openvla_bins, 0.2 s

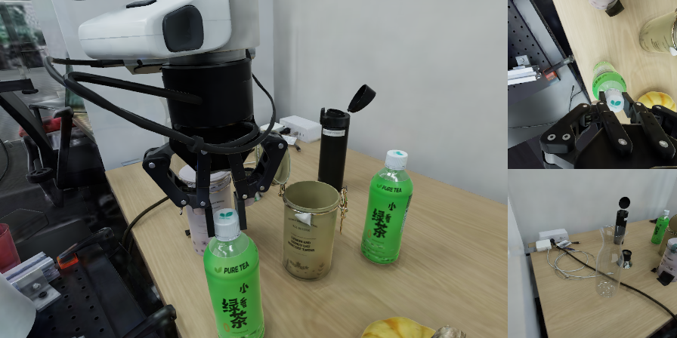R -31 54 310, 5 89 46, 97 -15 19, 30. Camera 394, -5 -89 -44

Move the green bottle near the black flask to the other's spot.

128 128 128 128 128 128 0
